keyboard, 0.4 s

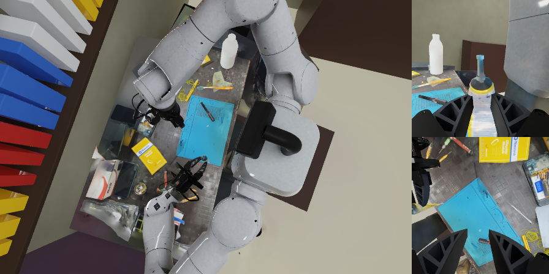R -110 816 200, 9 98 -19, -64 20 75, 29. L -7 918 56, 67 10 73, 74 -13 -66, 26. Camera 1091, 0 99 16, 100 0 0

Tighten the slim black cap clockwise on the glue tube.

L> a1 f21 w9 k4 e8 j13 x26
